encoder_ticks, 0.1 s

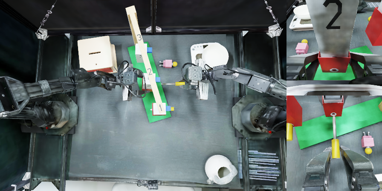R joints -36 -14 45 55 31 -76, 135 -118 145, -1 71 -71, 100 0 -2, 15. L joints 28 4 41 60 -30 -43, 135 25 117, -2 -88 -48, -100 1 1, 49. Camera 3 2 851, 11 5 -99, 1 -100 -5
1642,1890,2557,2678,2399,1184,15,2371,2099,2517,2736,1708,1562,49

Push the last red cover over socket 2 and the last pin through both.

1642,1890,2557,2678,2399,1184,0,2373,2095,2511,2766,1714,1528,38
